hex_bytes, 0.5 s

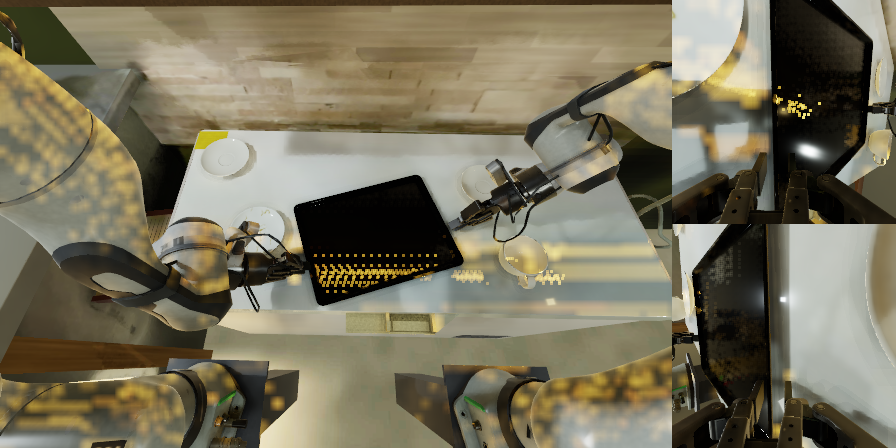R 323 687 332, -74 64 -22, 61 77 17, 24. L -94 680 210, 75 63 21, 61 -78 17, 24. Camera 709, -1 90 44, 100 1 0

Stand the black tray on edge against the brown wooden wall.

8027FE800800800800B918028017F97F980C80EB94
